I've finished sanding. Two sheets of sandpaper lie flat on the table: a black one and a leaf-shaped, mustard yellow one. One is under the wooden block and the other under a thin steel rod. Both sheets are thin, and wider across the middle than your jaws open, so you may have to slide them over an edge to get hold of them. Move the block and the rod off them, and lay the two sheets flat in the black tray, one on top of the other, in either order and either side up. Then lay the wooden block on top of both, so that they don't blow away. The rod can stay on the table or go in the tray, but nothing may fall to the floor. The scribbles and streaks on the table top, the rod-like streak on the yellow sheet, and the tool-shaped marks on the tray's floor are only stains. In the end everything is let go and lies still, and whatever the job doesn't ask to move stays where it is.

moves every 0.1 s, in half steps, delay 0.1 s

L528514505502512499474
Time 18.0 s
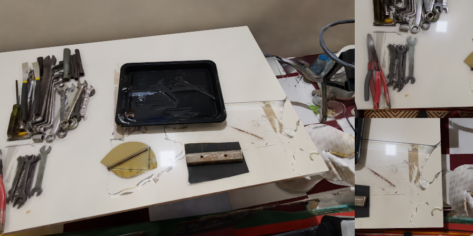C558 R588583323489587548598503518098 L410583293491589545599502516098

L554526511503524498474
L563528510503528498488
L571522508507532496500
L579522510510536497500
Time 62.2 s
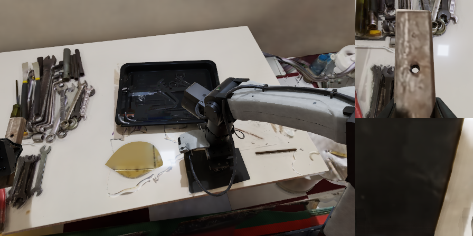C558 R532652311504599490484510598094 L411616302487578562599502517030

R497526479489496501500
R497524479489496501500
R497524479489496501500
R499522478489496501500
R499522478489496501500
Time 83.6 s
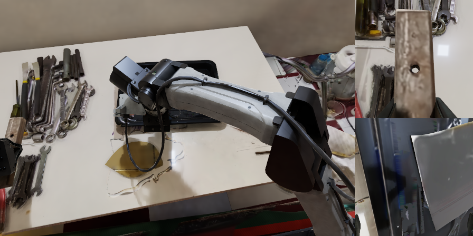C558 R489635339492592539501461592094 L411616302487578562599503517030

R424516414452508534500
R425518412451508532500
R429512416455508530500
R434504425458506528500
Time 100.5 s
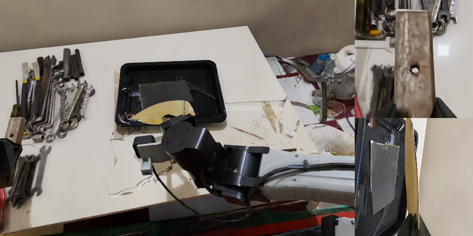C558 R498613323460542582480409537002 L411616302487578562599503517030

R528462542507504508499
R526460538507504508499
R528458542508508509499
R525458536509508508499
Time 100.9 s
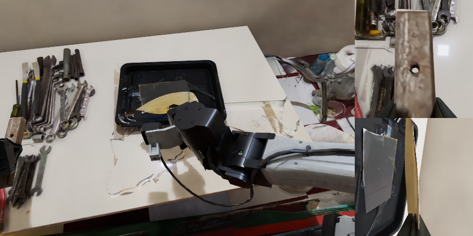C558 R501613330459543581479410537002 L411616302487578562599503517030

R521458529509508508499
R521462525508508507499
R521462525508508507499
R521462525508510509499
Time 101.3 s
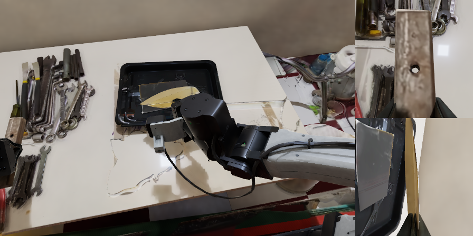C558 R503613334459542581479409537002 L411616302487578562599503517030

R521460525508510509499
R521462525509510508499
R518462520509510508499
R515464514508510507499
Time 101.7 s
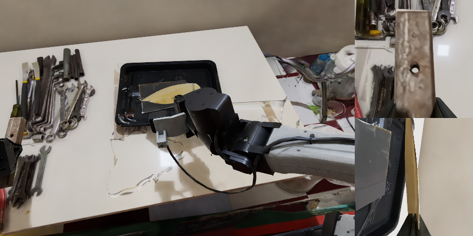C558 R504612337458542581480409536002 L411616302487578562599503517030

R515466510507510505499
R515466510508512507499
R516466512507512508499
R516466512507512508499
R515466510507510508499
R512468509506510506499
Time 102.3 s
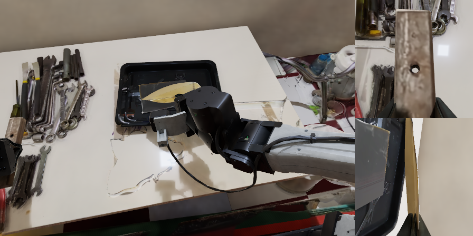C558 R504611337458541581480409536002 L411616302487578562599503517030

R508476507505508504499
R503484505503506505499
R500488504
R498490504
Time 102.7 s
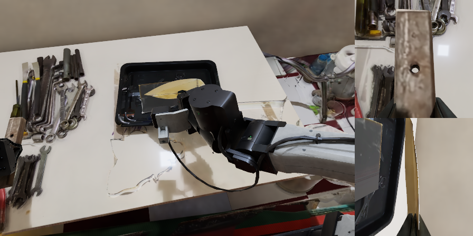C558 R506609338461539583482408535002 L411616302487578562599503517030

R497490502
R496492500
R496494500
R497496499
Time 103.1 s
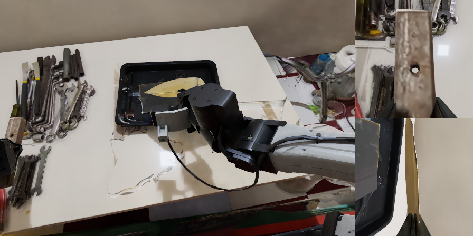C558 R506608338461538584484408534002 L411616302487578562599503517030

hold
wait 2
R485502527
R472504552
R462514574
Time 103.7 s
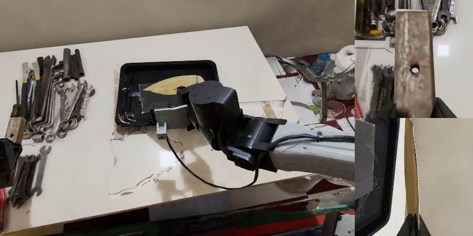C558 R505605341461536585487407533002 L411616302487578562599503517030

R468540553494496490499
R462546551493492488499
R457538559494492490499
R454540572494492490499
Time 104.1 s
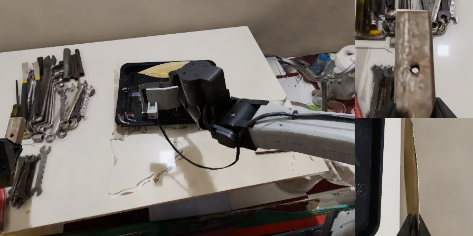C558 R500604352462534586489406532002 L411616302487578562599503517030

R465548552493492488499
R466560549493490488499
R463566556493492488499
R459572565493492488499
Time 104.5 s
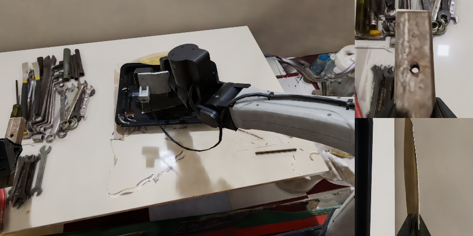C558 R495604362462533586490406532002 L411616302487578562599503517030

R464590555493492488499
R471602542493492488499
R476616527493492488499
R480622521493492488499
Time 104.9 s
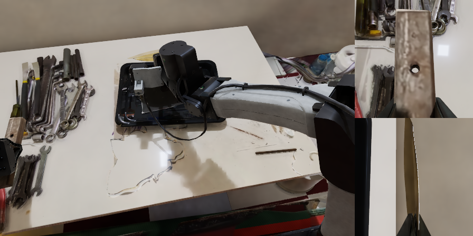C558 R491612372462534586489406532002 L411616302487578562599503517030

R492618502479492484499
R504616486467492478499
R510600474457494476499
R510588469454494480499
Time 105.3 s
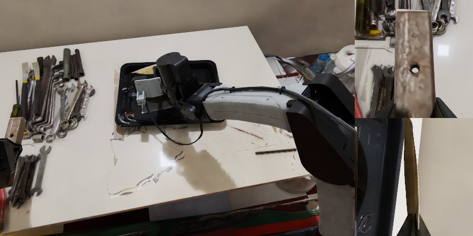C558 R491627371465549580479413544002 L411616302487578562599503517030

R509584467454496484499
R507578471458496487499
R504574475465498490499
R501566481475498493499
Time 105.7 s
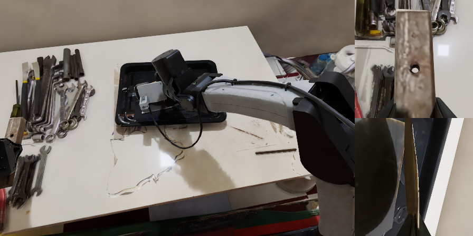C558 R494633367469565570472424558002 L411616302487578562599503517030

R503572480474496491499
R504572479474496490499
R504572482474496490499
R506576483475496489499
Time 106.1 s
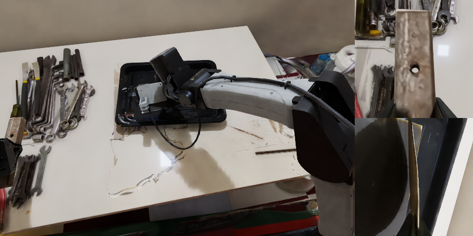C558 R494635365471571564471430565002 L411616302487578562599503517030

R505578481475496489499
R507576480475498489499
R505568481476498490499
R503560485482498492499
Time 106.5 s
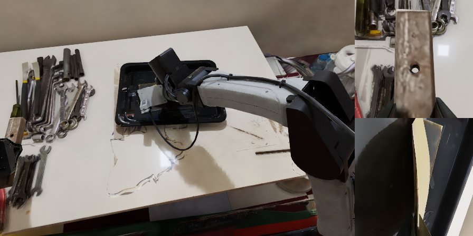C558 R495639364474576559468435570002 L411616302487578562599503517030

R502556487485496494499
R505554488487496493499
R505554488487496493499
R505554488487496493499
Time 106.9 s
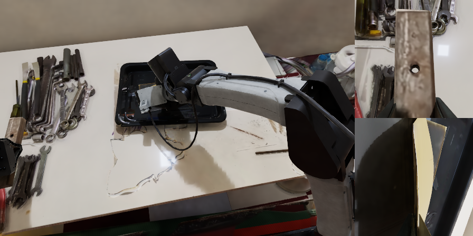C558 R495640363474577558468437571002 L411616302487578562599503517030

R505554488487496493499
R505546488490498494499
R504528491493498495499
R503516494
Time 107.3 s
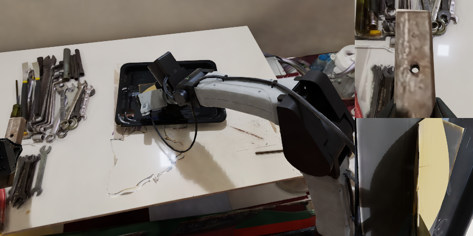C558 R495645363475580555467440573002 L411616302487578562599503517030

R503516494
R503516494
R503514494
R503514494
R502514495
R500512496
R500512496
R501512497497498499519
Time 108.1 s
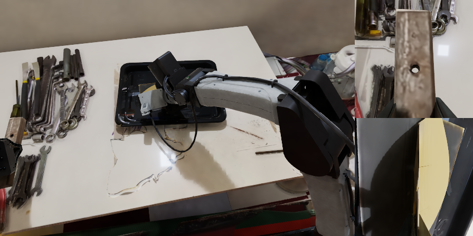C558 R495645363475580554467440573002 L411616302487578562599503517030

R500512496497498499519
R501506497500500500512
R499478503505500504500
R498474505506502503500
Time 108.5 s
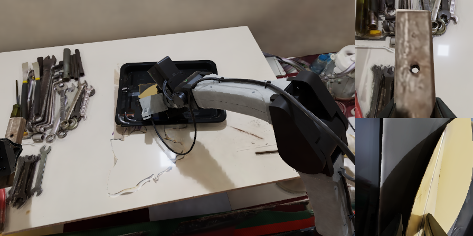C558 R495650361476583551465444575020 L411616302487578562599503517030

R500476504506502503500
R506450490506502503500
R513426474
R513414470
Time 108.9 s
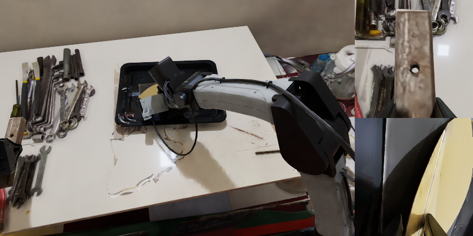C558 R497649360477583550465444575020 L411616302487578562599503517030

R516400471507502505500
R519400464507502505500
R519414464505502504500
R537428472505506504521
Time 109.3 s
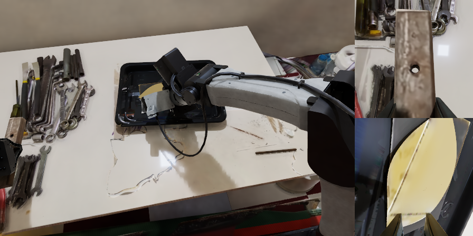C558 R501637355476583550464444575020 L411616302487578562599503517030

R556440477504510502521
R572448478503512501510
R582450486504514502500 L522504519500510500490
R589454495504516502500 L544506537500520500490
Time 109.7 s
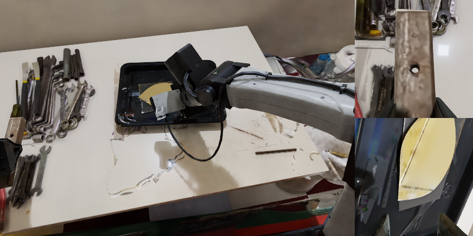C558 R509631349477583551466444576040 L411616302487578562599503517030

R592460496503516501500 L562508552500526500490
R564470499503512501500 L548500540502520499490
R563470497501510502500 L546492545504520500490
R569472493501510502500 L551486554507524501490
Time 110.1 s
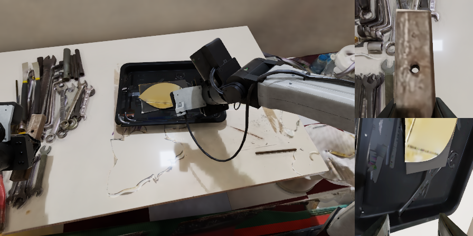C558 R523627348481583552472444578040 L420619307495579561600502505030

R585468491501512502500 L566488564504530500490
R559468494504506502500 L549490546504524500490
R556470494503504501500 L553488548506526499490
R566476490500504500500 L560486553506530499490
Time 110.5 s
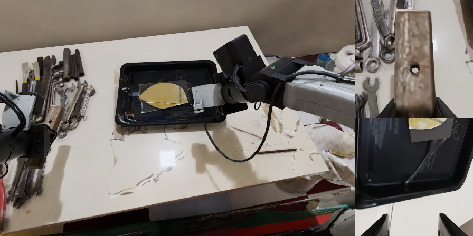C558 R535624347484583554477444580040 L427620314501579561600503494030

R583474488500508500500 L575490563505536497490
R558474493 L559490547503528498490
R555474492501504502500 L559490547505528497490
R563478490500504500500 L564488553505530497490
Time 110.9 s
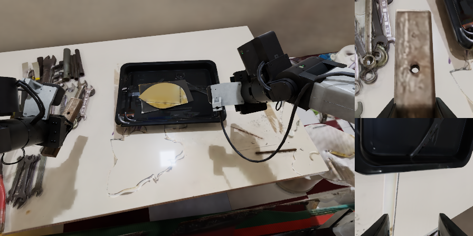C558 R546621346487583554481445581040 L435621320509579560598503482030

R582476486499506498500 L577490562505536497490
R555476492 L560490544505530497490
R555476492501502502500 L561490543505530497490
R562480488498504501500 L568488551505532497490
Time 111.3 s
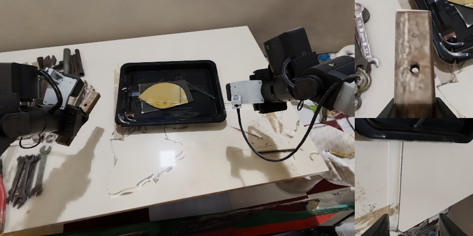C558 R558619344490584554485445582040 L443622328517579559595503468030

R579478485498506501500 L580492560504536495490
R552478491 L563494542504530495490
R522484494 L565494541504530495490
R502494495 L571492549504534495490
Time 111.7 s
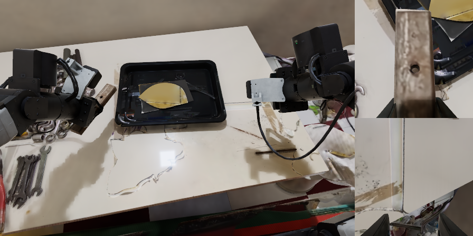C558 R568617343492584554489446583040 L452623335525579556590503456030

R500496496 L583494557502538496490
R501494497 L586500555501540497490
R502494496 L588500554502542496490
R502492499 L588498554504542495490
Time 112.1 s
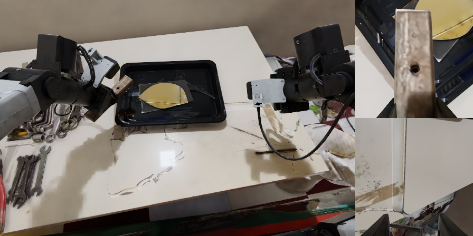C558 R568617342491584553487446584040 L461623344533579552583503444030

R500492500 L588500554503542494490
R500494500 L590502553502542495490
R501496502 L586502550502542495490
R501496502 L587508548503540494490
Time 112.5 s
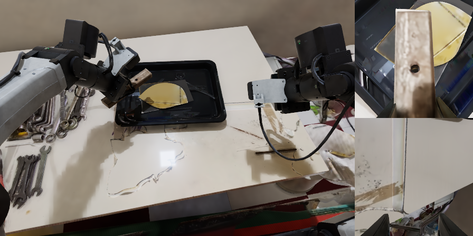C558 R568617342491584553487446583040 L472625353542579545571502430030

L586512546505538493490
L579514538503534494490
R498496501 L568522526502524495490
L556524519502516495490
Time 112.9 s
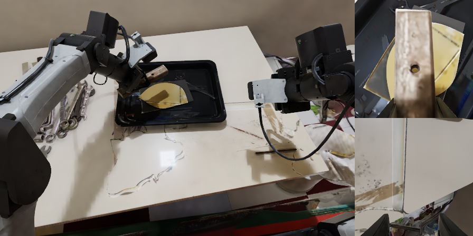C558 R568616342491584553487446583040 L482628361548579538560502420030

R499496503 L548524512502512495490
R499496503 L543520510502510495490
R499496503 L538518511502508495490
R499496503 L535512510502506495490
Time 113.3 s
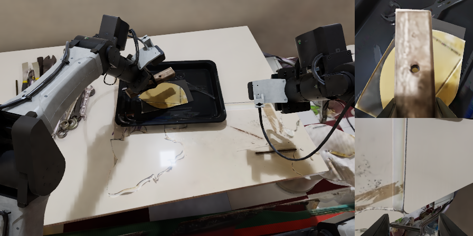C558 R568617342491584553487446583040 L486632363549579537557502418030

R499496503 L533512509502506495490
R499496503 L532512507502506495490
R499496503 L532512507500504496490
L532512507500504496490
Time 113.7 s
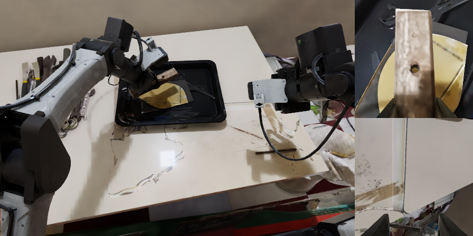C558 R568616342491584553487446583040 L488634364550579537557503418030

L528508505500504496490
L522506502
L519504501
L517502502
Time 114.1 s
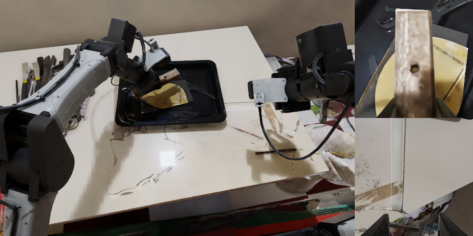C558 R568616342490584553487446583040 L490635365550578536556503417030

L517502502
L517502502
L516504500
L515502498
L511500499
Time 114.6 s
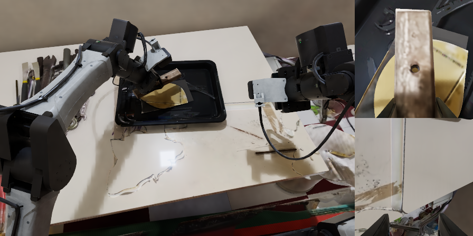C558 R568616342490584553487446583040 L491635365551578536556502417030

L504498500
hold
hold
hold
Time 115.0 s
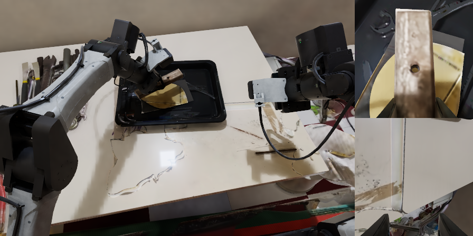C558 R568616342490584553487446583040 L492635365552578535555501417030

hold
L507520505
L516538507500502500490
L515542503
L517548497494504501490
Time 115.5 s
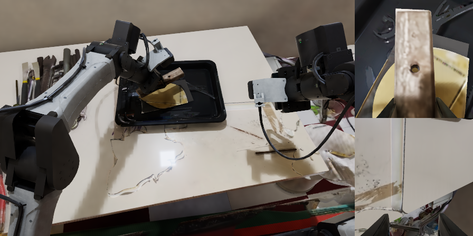C558 R568616342490584553487446583040 L493638366553577537555502416030

L516538500
L515526503
L513522502500504500490
L512518500
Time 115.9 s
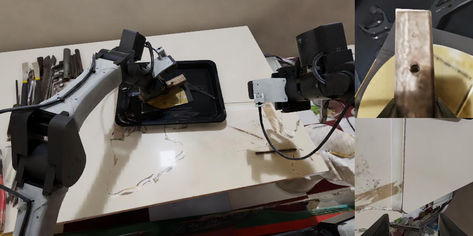C558 R568616342490584553487446583040 L495644367553577535554501416030

L508520498
L505520497
L504522495
L501530490
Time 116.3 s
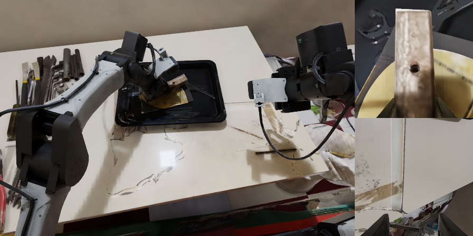C558 R568616342490584553487446583040 L497645368554576536553502415030

L499532487
L498532485493502504490
L499532482493502504490
L499532482493502504490
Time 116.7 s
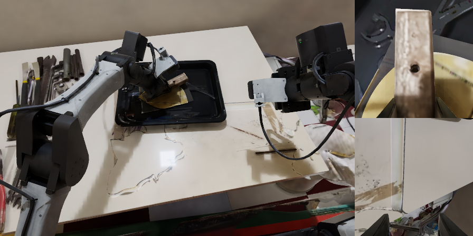C558 R568616342490584553487446583040 L497645369554575537553503415030

L499532482493502504490
L497528483493502504490
L499520487
L498512492
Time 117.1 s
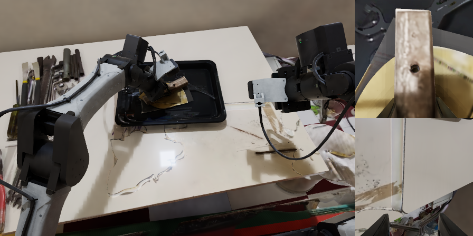C558 R568616342490584553487446583040 L497648367554577535553501415030

L498506497
hold
hold
hold
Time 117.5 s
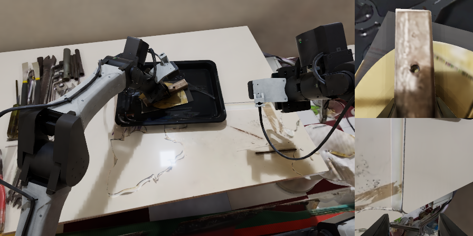C558 R568616342490584553487446583040 L497649366553577534552501415030

L498500501
L498504501
L498504501500498500526
L498504501500498500526
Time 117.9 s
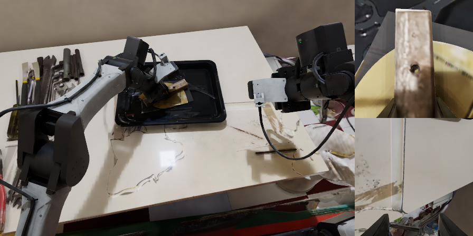C558 R568616342490584553487446583040 L497649367554577534552501415031

L500502500500498500522
hold
hold
hold
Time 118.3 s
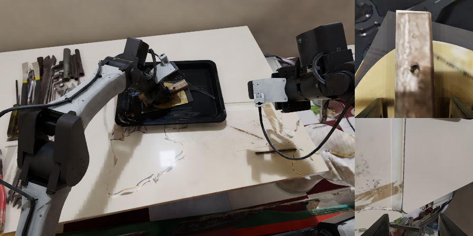C558 R568616342490584553487446583040 L497650367554577534552501415055

L487462493
L479426487
L457390473
L440358472506500499500
L424338472513500495500
